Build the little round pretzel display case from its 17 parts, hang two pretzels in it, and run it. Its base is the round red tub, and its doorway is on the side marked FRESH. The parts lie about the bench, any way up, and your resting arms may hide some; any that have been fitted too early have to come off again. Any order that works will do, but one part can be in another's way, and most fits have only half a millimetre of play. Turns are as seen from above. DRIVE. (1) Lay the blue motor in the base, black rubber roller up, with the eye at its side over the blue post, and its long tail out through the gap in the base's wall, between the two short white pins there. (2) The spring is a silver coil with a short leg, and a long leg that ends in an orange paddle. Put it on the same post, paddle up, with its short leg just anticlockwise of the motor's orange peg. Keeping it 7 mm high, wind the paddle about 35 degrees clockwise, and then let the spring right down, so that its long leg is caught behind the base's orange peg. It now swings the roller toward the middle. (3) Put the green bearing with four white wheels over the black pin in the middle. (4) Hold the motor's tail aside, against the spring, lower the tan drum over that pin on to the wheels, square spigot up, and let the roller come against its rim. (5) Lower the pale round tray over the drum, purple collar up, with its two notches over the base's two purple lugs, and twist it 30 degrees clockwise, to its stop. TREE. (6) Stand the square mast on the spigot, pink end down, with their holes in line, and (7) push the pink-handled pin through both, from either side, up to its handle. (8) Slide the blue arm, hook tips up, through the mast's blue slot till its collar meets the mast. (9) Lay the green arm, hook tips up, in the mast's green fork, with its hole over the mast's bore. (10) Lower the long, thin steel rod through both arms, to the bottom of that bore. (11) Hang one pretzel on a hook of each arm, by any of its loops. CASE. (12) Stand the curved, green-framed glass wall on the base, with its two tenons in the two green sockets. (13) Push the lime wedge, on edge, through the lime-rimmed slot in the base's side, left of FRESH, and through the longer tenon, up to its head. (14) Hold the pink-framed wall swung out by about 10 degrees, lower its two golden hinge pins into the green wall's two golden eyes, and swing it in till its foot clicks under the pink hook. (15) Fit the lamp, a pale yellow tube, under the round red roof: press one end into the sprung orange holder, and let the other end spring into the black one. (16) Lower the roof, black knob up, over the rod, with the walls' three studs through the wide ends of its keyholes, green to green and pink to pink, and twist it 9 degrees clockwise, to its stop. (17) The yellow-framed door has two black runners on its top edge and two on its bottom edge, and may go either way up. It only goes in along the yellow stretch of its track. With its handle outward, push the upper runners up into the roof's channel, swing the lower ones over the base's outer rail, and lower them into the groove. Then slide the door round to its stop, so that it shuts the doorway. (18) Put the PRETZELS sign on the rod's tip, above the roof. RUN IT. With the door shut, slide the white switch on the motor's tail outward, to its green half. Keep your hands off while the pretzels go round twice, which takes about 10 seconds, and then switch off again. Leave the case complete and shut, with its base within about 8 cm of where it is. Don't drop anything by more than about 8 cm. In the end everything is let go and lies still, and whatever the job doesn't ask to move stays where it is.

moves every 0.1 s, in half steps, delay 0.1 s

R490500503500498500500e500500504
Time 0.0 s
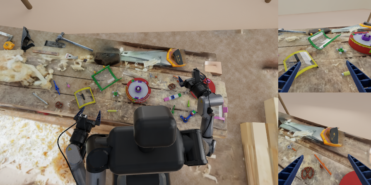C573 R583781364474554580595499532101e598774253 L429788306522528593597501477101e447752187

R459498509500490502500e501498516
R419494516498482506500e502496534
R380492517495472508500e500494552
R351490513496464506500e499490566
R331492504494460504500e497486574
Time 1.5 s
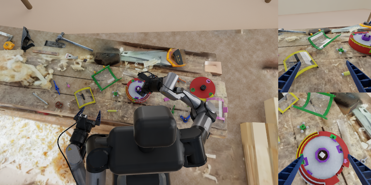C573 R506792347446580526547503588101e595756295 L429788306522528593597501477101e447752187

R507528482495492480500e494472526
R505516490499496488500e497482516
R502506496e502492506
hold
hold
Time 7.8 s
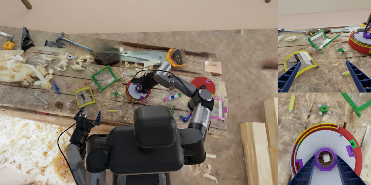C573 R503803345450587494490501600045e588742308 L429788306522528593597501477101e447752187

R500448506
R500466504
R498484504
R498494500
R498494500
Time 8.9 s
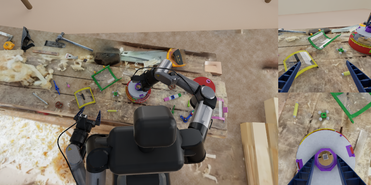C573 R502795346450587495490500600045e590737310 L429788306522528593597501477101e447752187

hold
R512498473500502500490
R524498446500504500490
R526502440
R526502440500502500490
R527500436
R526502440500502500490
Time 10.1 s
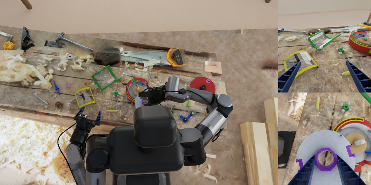C573 R514794319450587498495500600045e610734298 L429788306522528593597501477101e447752187

R522510447
R517526457500502500490
R517542457
R517560455
R512562469
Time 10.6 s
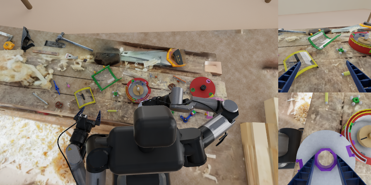C573 R519799308450586500497498600045e617735291 L429788306522528593597501477101e447752187

R507548480
R501540488
R498536494
R501534492
R500524494
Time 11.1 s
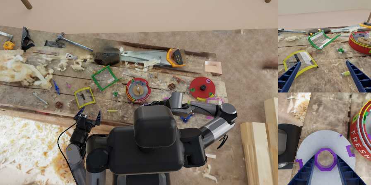C573 R521811305450587500497499600045e617740286 L429788306522528593597501477101e447752187

R498520496
R498518498
R498518496
R498516496
R498514496
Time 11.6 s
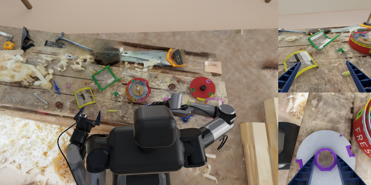C573 R521815304450587499497499600045e617743285 L429788306522528593597501477101e447752187

R500514498
R500514498
R498508496
R498506496
R500506496
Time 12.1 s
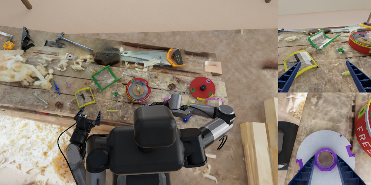C573 R521817304450586499497499600045e617744285 L429788306522528593597501477101e447752187

R500504496
R500504496
R500504496
R500504496
R500504496
R500504496
R500504496
R500504496
R500504496
R500504496
R500504496498500500517
R500504496498500500517
R500504496498500500514
hold
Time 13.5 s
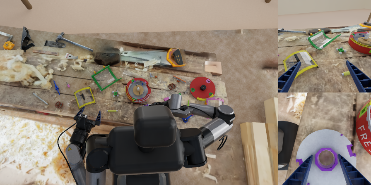C573 R521818304450587499497499600059e617744285 L429788306522528593597501477101e447752187

hold
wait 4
R510480501
R522460502
R548450507504494496500
R566452507506490494500
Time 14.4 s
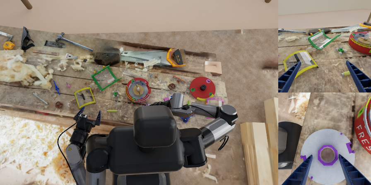C573 R524813303450586497496501600060e619739284 L429788306522528593597501477101e447752187

R576470507507486492489
R576488503507484490489
R576498503505484488493
R576498503505482490500
R578498504505484490500
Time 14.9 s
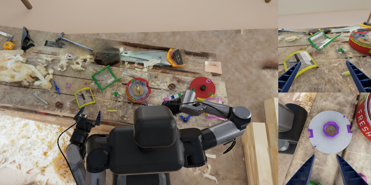C573 R540808303456589495482497598050e627725279 L429788306522528593597501477101e447752187

R578498504505484490500
R576498501503482490500
R578498504503484490500
R578498504503484490500
R578498502503484490500
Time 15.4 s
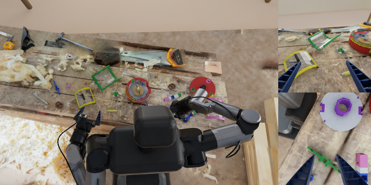C573 R561808303464593490463496593049e630713272 L429788306522528593597501477101e447752187

R578498502503482490500
R578498500503482490500
R576498501503482490500
R576498499501482490500
R570498499501484492500
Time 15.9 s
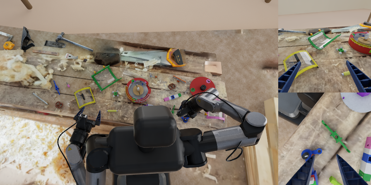C573 R579807303474596487447497584049e631705268 L429788306522528593597501477101e447752187

R548498499500492494500
R540500499498494496500
R538500499498490496500
R538500499500492496500
R528498498500494496500
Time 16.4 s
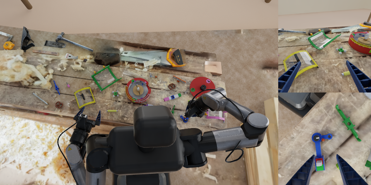C573 R591807303479597485438499578049e631701266 L429788306522528593597501477101e447752187

R524498498498496496500
R520498499
R518498501500496498500
R516500501
R516500499500496498500
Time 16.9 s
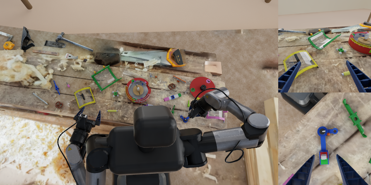C573 R596807303481597484435500576049e631700265 L429788306522528593597501477101e447752187

R516500497
R512500497
R508500499
hold
hold
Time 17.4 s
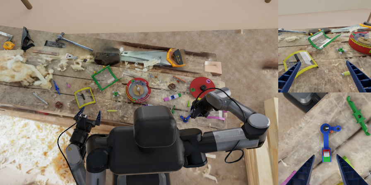C573 R598807303482597484434500575049e631700265 L429788306522528593597501477101e447752187

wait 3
L506502504500502498500e498504504
L519506515502508496500e491516511
L542510531503516492500e482530525
L565514547503522490500e473544540
L584514558503530488500e466554554
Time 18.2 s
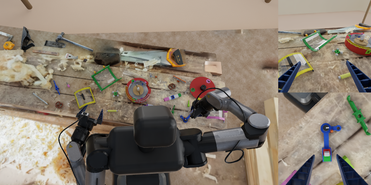C573 R598807303482597484434500575049e631699265 L433789309527527592596498472101e445755189

L600514563503538488500e461562569
L609510568505542492500e458564585
L619510569502546494500e459560599
L624508563500548498500e460554609
L622506557498548504500e463546620
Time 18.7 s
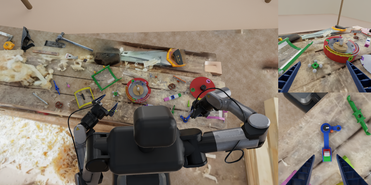C573 R598807303482597484434500575049e631699265 L461794326561523576579491439101e435770211

L615506550497548508500e467534624
L603506544497546514500e471524626
L587508538497542520500e475512625
L574506535498538522500e482502617
L556508532498532524500e486494607
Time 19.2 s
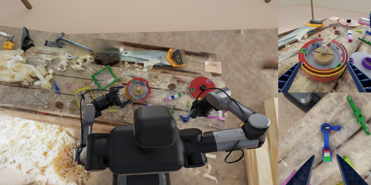C573 R598807303482597484434500575049e631699265 L487797337582534546550494414101e428777240

L540506527498524524500e489488591
L526504524498518522500e493486574
L517504517499514516500e496486556
L509502511499508510500e498490534
L502502504e499496514
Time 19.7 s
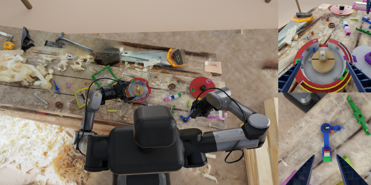C573 R598807303482597484434500575049e631699265 L495798343582549530535500406101e426775259

hold
hold
hold
hold
L508506503500500500460
L514510507500500500460
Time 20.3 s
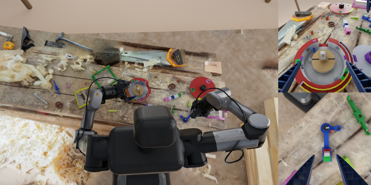C573 R598807303482597484434500575049e631699265 L495798343581550530534500406101e426775261

L520510507500500500460
L518508507500500500467e491492511
L518508505498500500479e487490511
L512510503498502502492
L508504503
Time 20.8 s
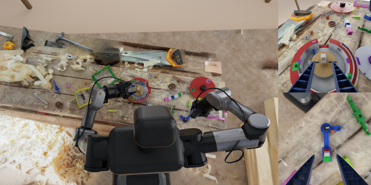C573 R598807303482597484434500575049e631699265 L499801345581551529534500406037e425774263

L508504503
L510506503
L512506503
L510504503
L510504503
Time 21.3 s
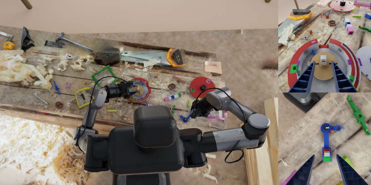C573 R598807303482597484434500575049e631699265 L500803345581551529534500406036e426774264

L510504503
L510502503
L510502503
L510502503
L510504503
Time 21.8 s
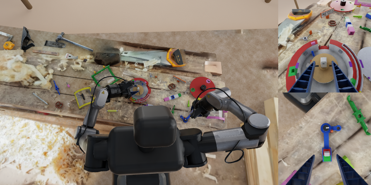C573 R598807303482597484434500575049e631699265 L502804346581551529534500406036e427774265

L510504503
L510504503
L510502503
L510502503
L508502501
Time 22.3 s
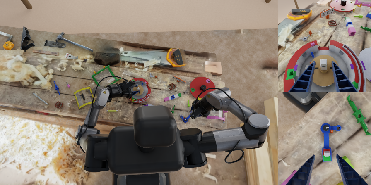C573 R598807303482597484434500575049e631699265 L504805347581551529534500406036e429775266

L506502500
hold
hold
hold
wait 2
L500498500500500500464
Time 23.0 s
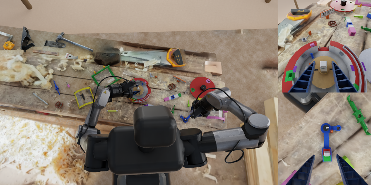C573 R598807303482597484434500575049e631699265 L505805347581551529534500406036e429775266

L500498500500500500464
L500500500500498500478
L500500500500500500488
L500500500500500500488
L500500500500500500488
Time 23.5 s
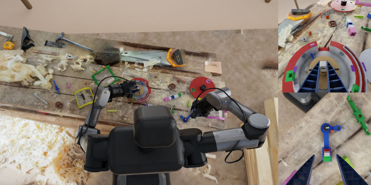C573 R598807303482597484434500575049e631699265 L505805347581551529534500406013e429775266

L500490500
L500480500
L500474500
L500472500
L500472500
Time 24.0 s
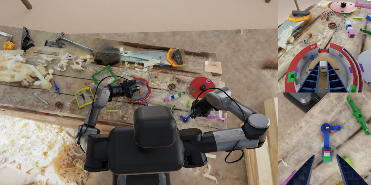C573 R598807303482597484434500575049e631699265 L505802347581551529534500406013e429774266

L500472500
L498472502
L498472504
L498482504
L498492502e488492503
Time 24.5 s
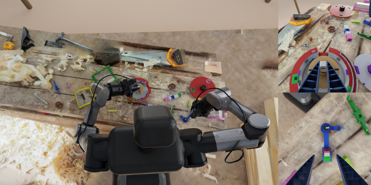C573 R598807303482597484434500575049e631699265 L505796347581551529534500406013e427773268

Le488494501
hold
hold
hold
L492496495e497502492
L469490480504498500490e488506467
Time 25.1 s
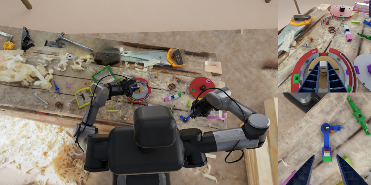C573 R598807303482597484434500575049e631699265 L505795347581551529534500406013e425773267

L441484460506494500490e479510436
L418482440508494503490e474510412
L407484427509494509490e473504398
L406488419509494515490e476496394
L416490418509494517490e481490400
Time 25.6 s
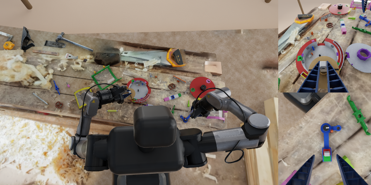C573 R598807303482597484434500575049e631699265 L488790333578552535537508407013e421774251

L435494429507496517490e486488417
L459500453503498512490e492490447
L481500481502500506490e495494480
L494502496
hold
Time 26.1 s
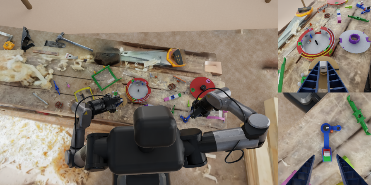C573 R598807303482597484434500575049e631699265 L477789321572557539537516408013e419772235

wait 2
L504514494496496498490e509504487
L515542485493488487490e531510456
L530572472489480479490e560514420
L535592460486474477490e577510403
L533584458487474481490e577502411
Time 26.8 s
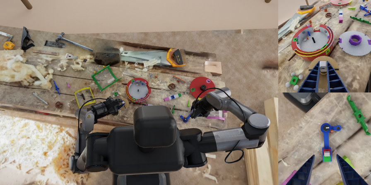C573 R598807303482597484434500575049e631699265 L480799318573553544547509412013e425774226

L522558468489480487490e554496440
L511524485494492494490e524498476
L504504496
L502500500
hold
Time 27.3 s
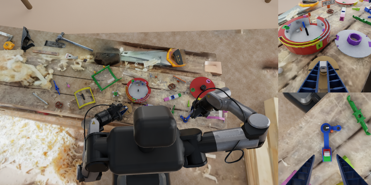C573 R598807303482597484434500575049e631699265 L484808313571550549556500417013e435774215

hold
L502502500
L500506500
L500508500
L500508500e482492499
L502504500e480492499
L500508498
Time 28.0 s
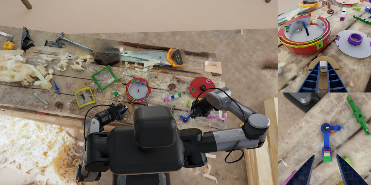C573 R598807303482597484434500575049e631699265 L484809314572549549557500418013e434773215

L500510498
L498508498
L498506498
L498506498
L498506498
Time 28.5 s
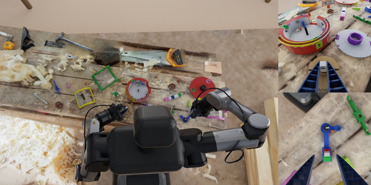C573 R598807303482597484434500575049e631699265 L484810314572549549556500417013e433773215

L498506498
L498504498
L498504498
L498504498
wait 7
L498502500500500502517
L498502500500500502517
L500500500500500500514
L504496500
L502496500
hold
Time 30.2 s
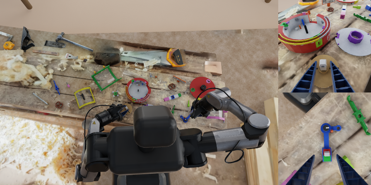C573 R598807303482597484434500575049e631699265 L484811313571550549557500418029e433773214

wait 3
L492492495
L483486491
L481490489
L481490489
L479488486
L477486484
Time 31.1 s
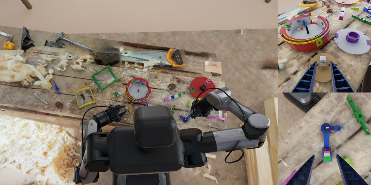C573 R598807303482597484434500575049e631699265 L481808311572549549557500418029e431771212

L477486484
L481490487
L488496493500500500516
L496498498498500500516
L498500500498500502509
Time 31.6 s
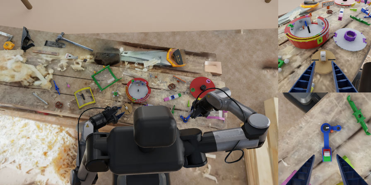C573 R598807303482597484434500575049e631699265 L477805308572549549557500418039e429768210

hold
hold
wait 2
L502498502502506502500e489500507
L508492505507522509500e459498535
L513484509515542517500e425492569
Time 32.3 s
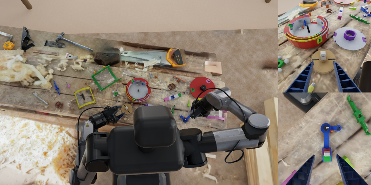C573 R598807303482597484434500575049e631699265 L477805308572551547553502415044e426767213

L507480513520556526500e401478599
L491480517522562534500e395460619
L470478522519558539500e403442623
L458474527517550537500e420430613
L456474527514538531500e442434586
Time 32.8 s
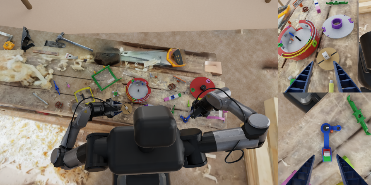C573 R598807303482597484434500575049e631699265 L474799312573565520504525403044e404759236

L468482520509522521500e468454552
L487494507503508508500e489480519
hold
hold
hold
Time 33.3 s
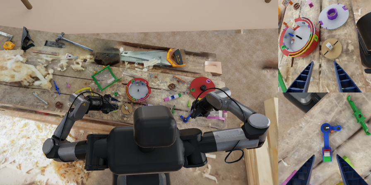C573 R598807303482597484434500575049e631699265 L469796315567573514488529405044e397751247

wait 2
L502502502e500500506
L507506509496498502500e501498520
L513510515490498505500e501496540
L514516523485496507500e502492558
L512522529481494511500e503486570
L508526535481492515500e506480579
